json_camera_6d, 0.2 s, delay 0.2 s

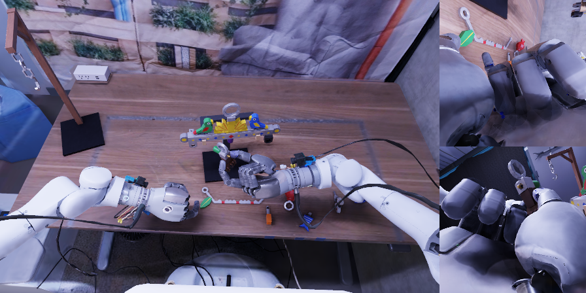R 18 29 697, -74 -65 -16, 58 -75 32, 14, tips -45 -153 236, -44 -176 237, -19 -135 143, 4 -133 146, 21 -137 140. L -94 163 864, 36 -28 89, 93 13 -34, 38, tips -83 142 217, -82 190 217, -35 141 113, -14 141 110, 7 145 107. Camera 881, 0 -58 -81
{"right": {"position": [0.018, 0.029, 0.697], "rotation": [0.329, -0.142, -0.934, 0.583, -0.747, 0.319], "gripper": 0.014, "thumb": [-0.045, -0.153, 0.236], "index": [-0.044, -0.176, 0.237], "middle": [-0.019, -0.135, 0.143], "ring": [0.004, -0.133, 0.146], "little": [0.021, -0.137, 0.140]}, "left": {"position": [-0.094, 0.163, 0.864], "rotation": [0.022, -0.952, -0.304, 0.932, 0.130, -0.338], "gripper": 0.038, "thumb": [-0.083, 0.142, 0.217], "index": [-0.082, 0.190, 0.217], "middle": [-0.035, 0.141, 0.113], "ring": [-0.014, 0.141, 0.110], "little": [0.007, 0.145, 0.107]}}

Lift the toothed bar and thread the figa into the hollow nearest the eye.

{"right": {"position": [0.018, 0.029, 0.697], "rotation": [0.330, -0.142, -0.933, 0.582, -0.747, 0.320], "gripper": 0.000, "thumb": [-0.046, -0.153, 0.236], "index": [-0.044, -0.175, 0.237], "middle": [-0.019, -0.135, 0.143], "ring": [0.004, -0.133, 0.146], "little": [0.021, -0.137, 0.140]}, "left": {"position": [-0.080, 0.183, 0.884], "rotation": [0.234, -0.868, -0.439, 0.830, 0.413, -0.374], "gripper": 0.041, "thumb": [-0.083, 0.142, 0.217], "index": [-0.082, 0.190, 0.217], "middle": [-0.035, 0.141, 0.113], "ring": [-0.014, 0.141, 0.109], "little": [0.007, 0.145, 0.107]}}
